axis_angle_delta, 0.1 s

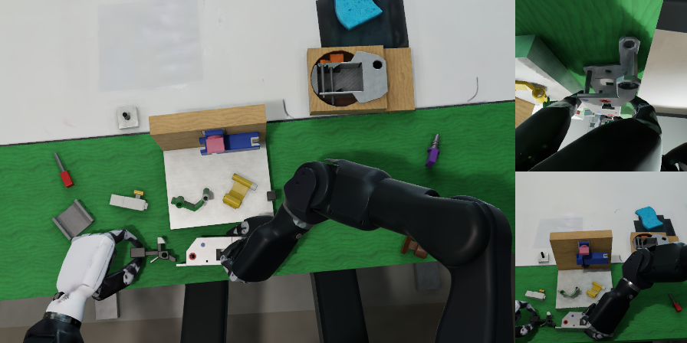R 336 62 27, 19 69 -70, -98 15 -12, 44, tips 6 90 174, 8 152 188, -6 94 121, -25 98 124, -43 98 120. L 339 212 27, 5 -71 -70, 100 1 5, 15, tips 4 119 162, 5 160 167, 14 113 108, 34 116 106, 51 119 104. Camera 306 23 1218, 13 -1 -99, -5 -100 0

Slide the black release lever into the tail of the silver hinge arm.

right position: 0.0 0.0 0.0; rotation: -0.21 -0.50 -0.84 0.1; gripper: 0.0; index: 0.0 0.0 0.0; little: 0.0 0.0 0.0
left position: -0.1 -0.6 -0.1; rotation: -0.91 -0.38 0.13 0.4; gripper: 0.0; index: 0.0 0.1 0.0
